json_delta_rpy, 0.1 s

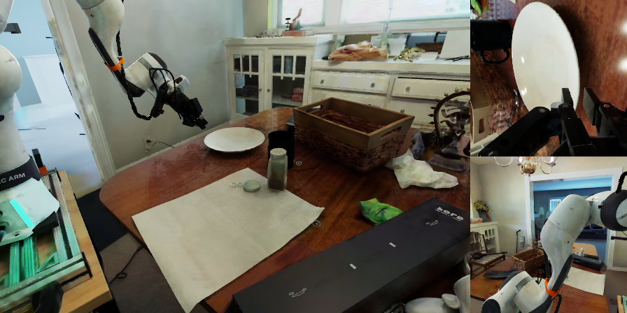R 569 109 62, 25 -80 -54, -15 52 -84, 20. Camera 117 -687 382, 53 71 -46, 78 -62 -6

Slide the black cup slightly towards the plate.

{"arm": {"position": {"x": 4.1, "y": -10.7, "z": 18.3}, "rotation": {"roll": 2.4, "pitch": 0.9, "yaw": 0.1}, "grip": 0.29}}
